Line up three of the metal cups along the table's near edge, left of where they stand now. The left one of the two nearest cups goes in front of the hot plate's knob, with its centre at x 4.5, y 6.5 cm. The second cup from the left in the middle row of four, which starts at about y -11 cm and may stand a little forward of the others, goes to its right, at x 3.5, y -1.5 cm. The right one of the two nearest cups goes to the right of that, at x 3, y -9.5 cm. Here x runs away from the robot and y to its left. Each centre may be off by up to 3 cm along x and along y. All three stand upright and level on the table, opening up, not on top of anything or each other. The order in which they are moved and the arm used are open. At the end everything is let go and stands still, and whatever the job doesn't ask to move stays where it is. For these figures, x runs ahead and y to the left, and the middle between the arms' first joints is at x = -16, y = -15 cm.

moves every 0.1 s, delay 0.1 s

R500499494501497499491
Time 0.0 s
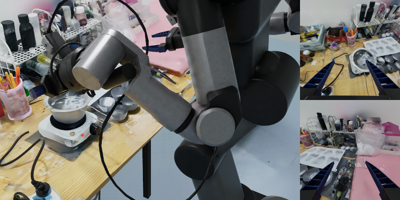C535 R496660566409528532534500594103e617610521 L433634447442560555569501573102e530623399

R501498488503494498491
R502498484503492498495e507494506
R502499484503493498500
R502499485503493498488
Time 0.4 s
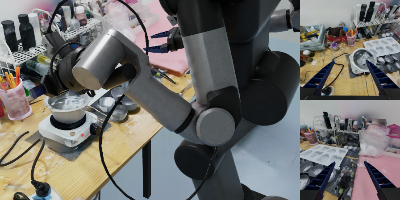C535 R496659562408528526526496596094e619609523 L433634447442560555569501573102e530623399

R502499485503492498488
R502499484503492498493
R502499484503492498500
R502499484503493498500
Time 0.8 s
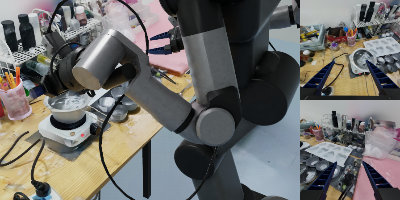C535 R497659556406530518516492598083e622606527 L433634447442560555569501573102e530623399

R502499484503492498489
R502500484503492498489
R502500484504492498493
R502500483503492499500
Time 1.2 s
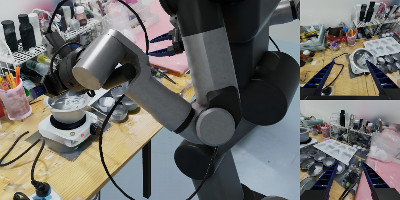C535 R498659550406532510506487599073e624604532 L433634447442560555569501573102e530623399

R502500485503493499500
R502500488503494498489e502492523
R502501486503492498489e501490531
R502501483504490498494
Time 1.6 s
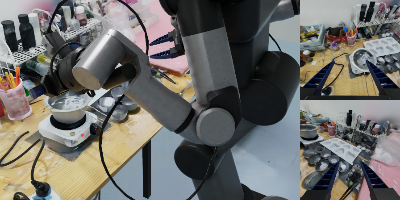C535 R499659545406534502496483598065e625601537 L433634447442560555569501573102e530623399

R503501483503491498500
R502501486503493498500
R502501486503493498489
R503501485503492498489
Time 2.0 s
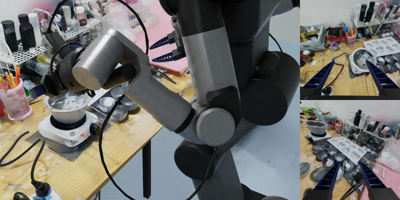C535 R500659539407536493485479597060e624598546 L433634447442560555569501573102e530623399

R503502484504491498494
R503502485504491498500
R502502488503493499500
R502502488503493499490
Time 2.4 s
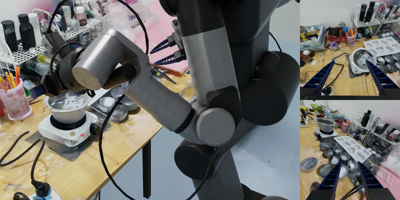C535 R501660533409539485473475593052e621595556 L433634447442560555569501573102e530623399

R503503486503492498490e486492527
R504503485504491498494e483490531
R504503484504490498500
R502502488502493498500
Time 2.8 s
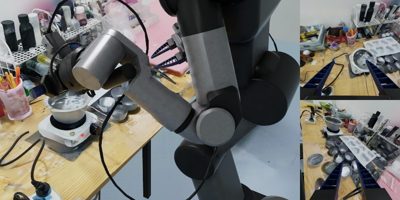C535 R502661528412542477463472589043e617593564 L433634447442560555569501573102e530623399

R502502489503493499490
R503503487504492499490e486496515
R504504486504491498494
R504503485504490498500
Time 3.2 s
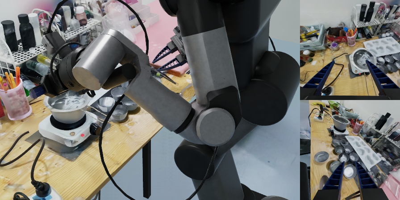C535 R503662523416545470453469583034e611591571 L433634447442560555569501573102e530623399

R502502491502494499500
R502502492502494498493
R503504489504492498493
R503504486505490498495
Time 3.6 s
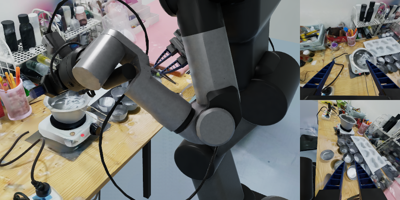C535 R505664518421549463444468577029e605589577 L433634447442560555569501573102e530623399

R504504487504491498500
R504504488504490498500
R504505487504490498500
R503504487505489498500
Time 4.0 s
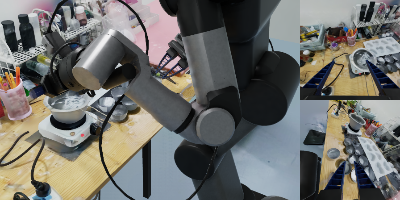C535 R506666513428554456434466567027e596587582 L433634447442560555569501573102e530623399

R503503490504491498500
R502503491504491498500
R504505489504490498500
R503504488505489498500
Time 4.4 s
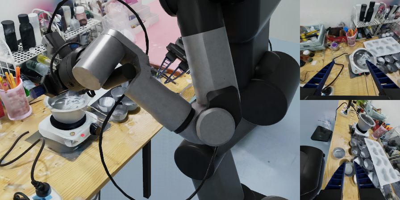C535 R508668508436559450424465555027e586585586 L433634447442560555569501573102e530623399

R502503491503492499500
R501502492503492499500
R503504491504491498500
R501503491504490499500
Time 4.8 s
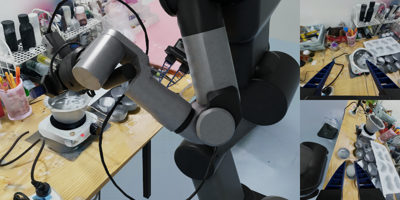C535 R510669505444563446417465544027e577583588 L433634447442560555569501573102e530623399

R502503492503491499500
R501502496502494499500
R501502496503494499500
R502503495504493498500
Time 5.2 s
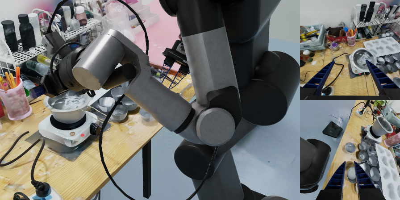C535 R510670502451566443413465534027e568581589 L433634447442560555569501573102e530623399

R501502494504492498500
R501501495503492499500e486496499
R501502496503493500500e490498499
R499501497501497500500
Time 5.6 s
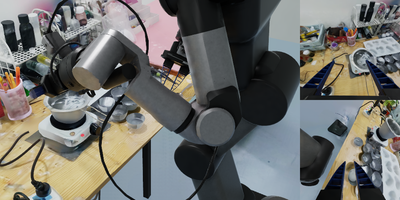C535 R511671500459570442409466522027e560578589 L433634447442560555569501573102e530623399

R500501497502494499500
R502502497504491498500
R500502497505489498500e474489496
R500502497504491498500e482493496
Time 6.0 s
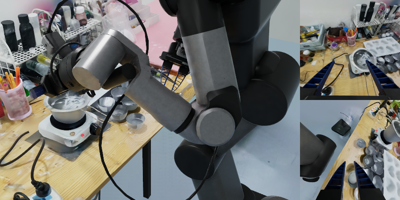C535 R512672498467573441406467512027e554576588 L433634447442560555569501573102e530623399

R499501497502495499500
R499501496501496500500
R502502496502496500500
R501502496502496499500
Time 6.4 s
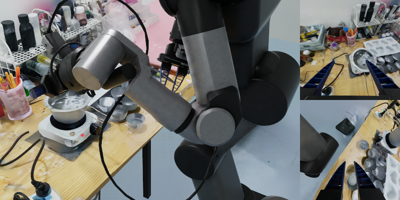C535 R512673497473576441405469504027e548574587 L433634447442560555569501573102e530623399

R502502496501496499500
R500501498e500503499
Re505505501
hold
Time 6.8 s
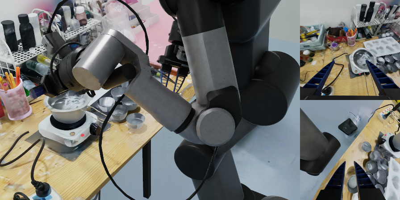C535 R513673495476577440405470499027e545574586 L433634447442560555569501573102e530623399

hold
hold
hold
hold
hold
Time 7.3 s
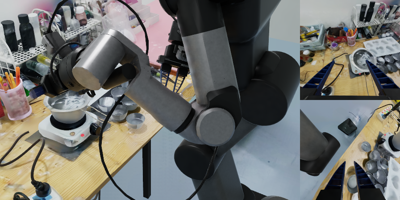C535 R513673495476577440405469499027e546575586 L433634447442560555569501573102e530623399

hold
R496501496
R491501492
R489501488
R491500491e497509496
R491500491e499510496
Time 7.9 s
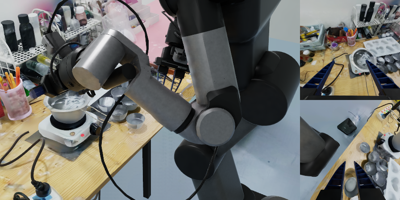C535 R510674493476577441405469499027e543576584 L433634447442560555569501573102e530623399

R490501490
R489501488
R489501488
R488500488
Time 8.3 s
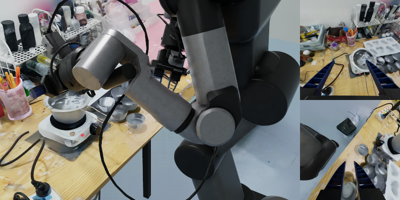C535 R506675490476577441405470500027e541579582 L433634447442560555569501573102e530623399

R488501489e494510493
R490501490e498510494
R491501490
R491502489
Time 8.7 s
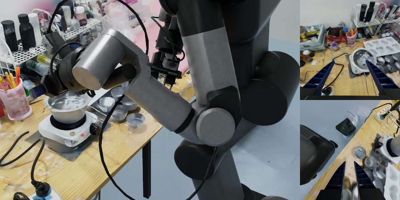C535 R502675486476577441405469500027e538582579 L433634447442560555569501573102e530623399

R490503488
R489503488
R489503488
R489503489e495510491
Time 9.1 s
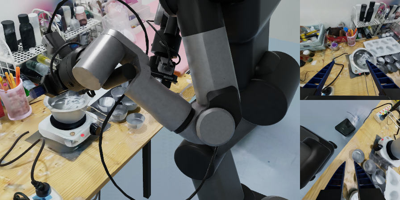C535 R498677482476577441405470500027e535584576 L433634447442560555569501573102e530623399

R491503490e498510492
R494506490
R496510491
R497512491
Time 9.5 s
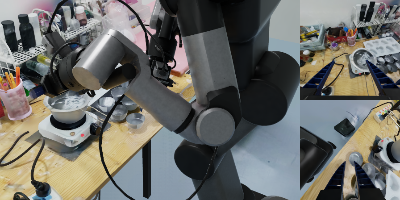C535 R495679478476577441405469500027e533588572 L433634447442560555569501573102e530623399

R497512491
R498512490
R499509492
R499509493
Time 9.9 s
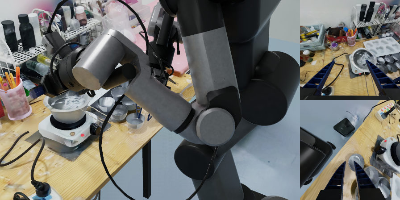C535 R493683475475577441405469500027e532592569 L433634447442560555569501573102e530623399

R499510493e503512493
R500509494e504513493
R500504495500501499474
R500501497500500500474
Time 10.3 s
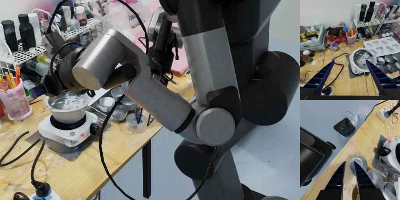C535 R492687474476577441405469499020e533595567 L433634447442560555569501573102e530623399

R500499498500500500487
R501500499500500500494
R501501499500500500494
R502501499500500500494
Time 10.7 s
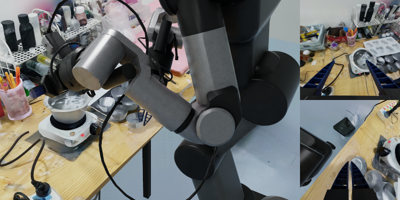C535 R492686473475577441405469500007e533595566 L433634447442560555569501573102e530623399

R501495499
R501489498
R499485498
R497488498
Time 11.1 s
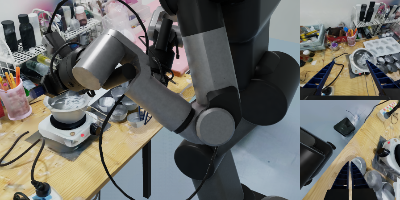C535 R493684473476577441405470499006e533595567 L433634447442560555569501573102e530623399

R497488498
R498486498
R497483498
R497488499
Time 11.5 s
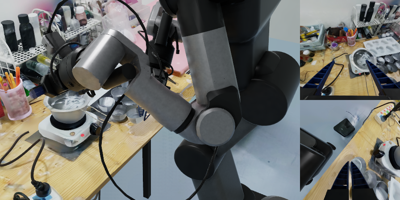C535 R492680472476577441405470499006e532593568 L433634447442560555569501573102e530623399

R498494499
R499498500
R499498500
R499498500
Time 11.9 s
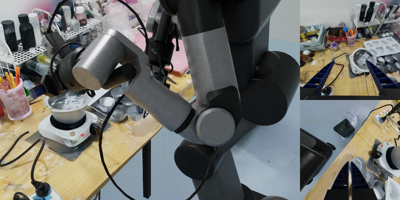C535 R492678472476577441405470499006e531592568 L433634447442560555569501573102e530623399

R499498500
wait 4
R497501494
R494501489
R493500485
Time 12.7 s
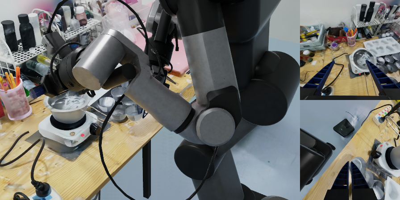C535 R491677471475577441405469500006e531592567 L433634447442560555569501573102e530623399

R495501488
R495501488
R494501487
R493501485
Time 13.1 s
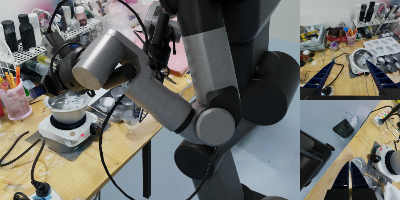C535 R489678466475577441405469500006e528593563 L433634447442560555569501573102e530623399

R494501485
R494501486
R494501486
R495501490
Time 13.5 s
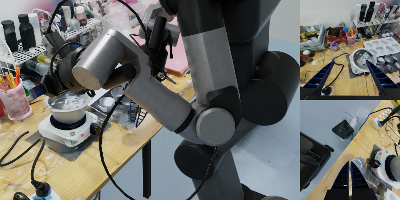C535 R486678461475577441405469500006e525595558 L433634447442560555569501573102e530623399

R497503491
R497505492
R497506491
R498506491
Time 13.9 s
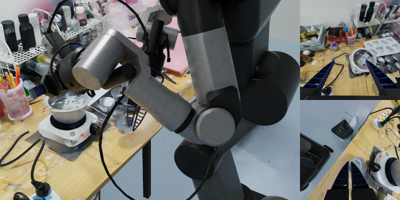C535 R484679458475577442405469500006e524596555 L433634447442560555569501573102e530623399

R499506492
R500506493
R500505494
R500505494
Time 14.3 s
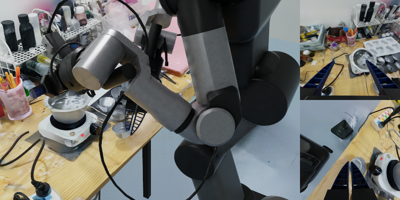C535 R483681455475577441405469500006e523597552 L433634447442560555569501573102e530623399

R500504494
R501504495
R501504495
R501503496
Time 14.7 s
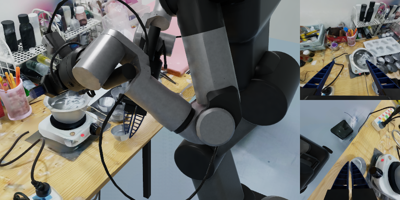C535 R482682453475577441405469500006e522597550 L433634447442560555569501573102e530623399

R501504497
R501505497
R502506497
R503506497
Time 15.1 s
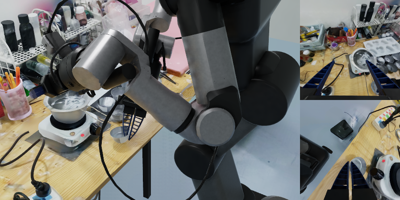C535 R481684453475577441405469500006e522598549 L433634447442560555569501573102e530623399

R502506498
R501506498
R501506498
R503504498
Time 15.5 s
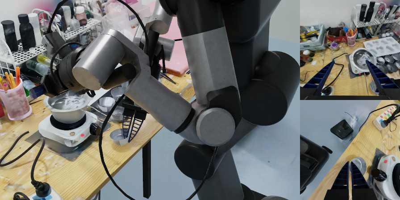C535 R481686452475577441405469500006e522599548 L433634447442560555569501573102e530623399

R503503499500499499519
R503503499500500499519
R502502499500500500515e503504500
R502501498
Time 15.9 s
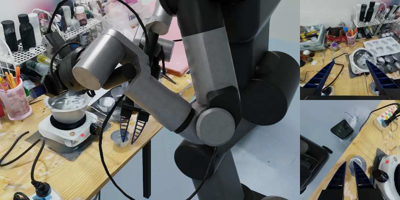C535 R481686452475577441405469500023e522599547 L433634447442560555569501573102e530623399

R502500499
hold
hold
hold
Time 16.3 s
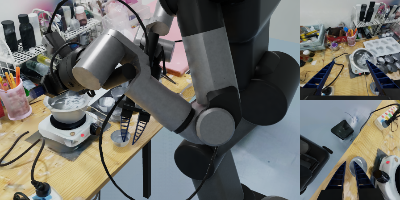C535 R482686452475577441405469500024e523600547 L433634447442560555569501573102e530623399

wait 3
R500494501
R501488503
R500485503
R500485504
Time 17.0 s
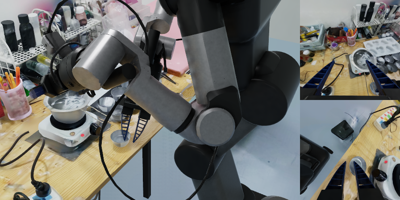C535 R482684452476577441405469500024e523599549 L433634447442560555569501573102e530623399

R500485503
R501488507
R501491511
R502493514
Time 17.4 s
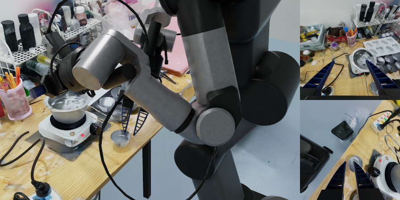C535 R483679454475577441405469500024e523596552 L433634447442560555569501573102e530623399

R502492513
R502492513
R501493514
R501493513500501500500
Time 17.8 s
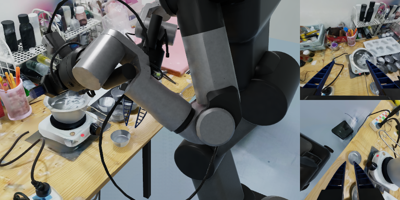C535 R484676460475577441405469500024e524594558 L433634447442560555569501573102e530623399

R502495513
R502498514499501499500
R502500515
R502501516
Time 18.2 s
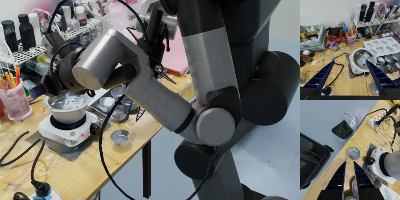C535 R484674465475577441405470501024e526591562 L433634447442560555569501573102e530623399

R503501515500501500500
R503502516
R504502515
R503501513
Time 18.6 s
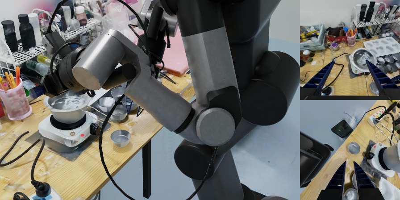C535 R485674471474576441405470502024e528589567 L433634447442560555569501573102e530623399

R503501512500501499500
R503501513
R503501515
R503501516500501500500
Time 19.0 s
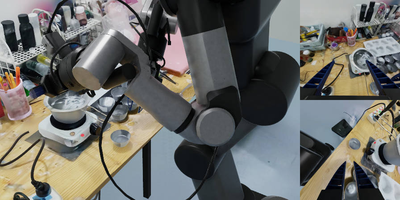C535 R486674476474576441405470503024e530587570 L433634447442560555569501573102e530623399

R503501516
R504502515500501499500
R504502515
R502501513500501500500
